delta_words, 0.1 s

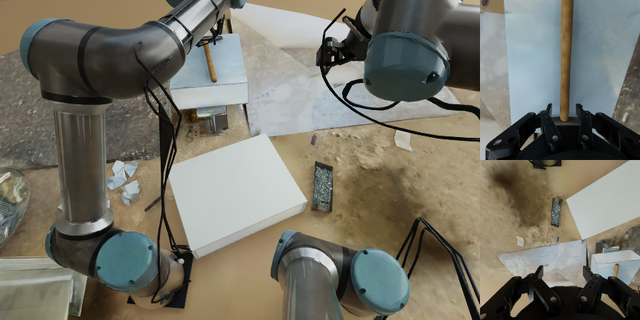R 221 333 468, 6 87 48, -100 1 10, 87. L -147 513 925, -5 98 20, -98 -1 -21, 57. Camera 766, -3 81 58, 100 3 0

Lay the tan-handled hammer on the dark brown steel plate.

L down 3 near 1 tipaway 0 open 1
